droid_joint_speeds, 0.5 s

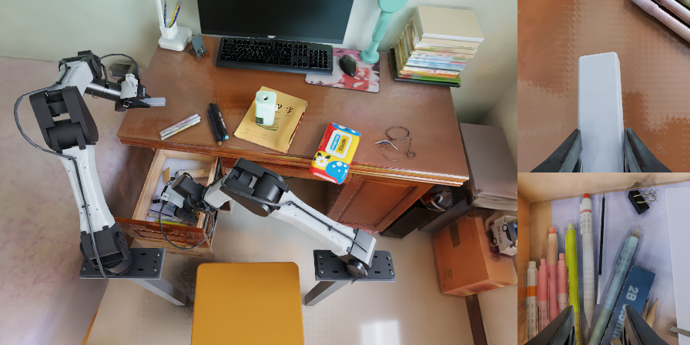R joints 64 164 102 9 -11 -8, 228 233 -186, 9 62 -78, 97 -23 -6, 33. L joints 16 143 123 -63 47 111, 519 329 60, 28 -68 -67, -93 -1 -38, 27. Camera -190 -44 824, 50 -1 -87, 1 -100 1

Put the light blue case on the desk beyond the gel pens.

[0.00, 0.00, 0.01, -0.01, -0.01, 0.00, 0.68, 0.00, 0.13, 0.15, -0.04, 0.01, 0.03, 0.89]
